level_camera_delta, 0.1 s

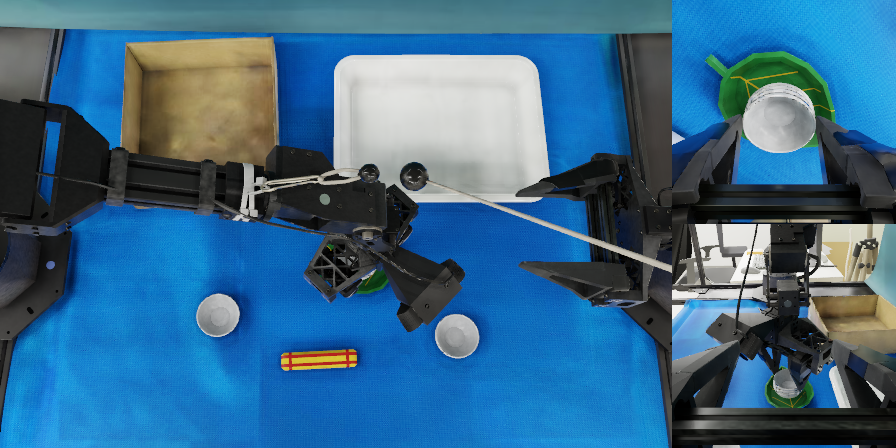R 202 580 166, -100 0 4, 4 1 100, 70. L 32 752 177, 0 100 0, -70 0 -71, 55. Camera 798, 0 96 28, 100 0 0

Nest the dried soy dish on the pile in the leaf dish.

R500500500500500500501 L500500500500500500465
